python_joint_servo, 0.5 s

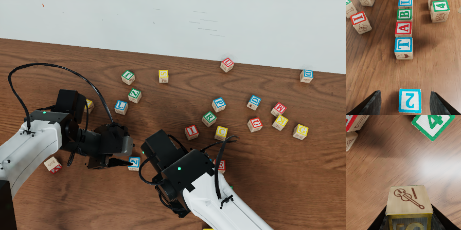R joints 43 108 82 -57 -1 86, 280 4 91, 8 7 -99, -69 -72 -11, 29. L joints 0 112 71 -43 50 88, 366 129 88, 9 -76 -65, -100 -4 -8, 48. Camera 134 9 777, 46 3 -89, 11 -99 3
right.servo_j([0.751, 1.879, 1.438, -1.002, -0.011, 1.503])
right.gripper.move(0.029)
left.servo_j([-0.005, 1.953, 1.248, -0.757, 0.870, 1.532])
left.gripper.move(0.048)

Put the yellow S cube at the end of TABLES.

right.servo_j([0.555, 1.850, 1.449, -1.032, -0.030, 1.578])
right.gripper.move(0.018)
left.servo_j([-0.046, 1.899, 1.269, -0.782, 0.725, 1.225])
left.gripper.move(0.049)
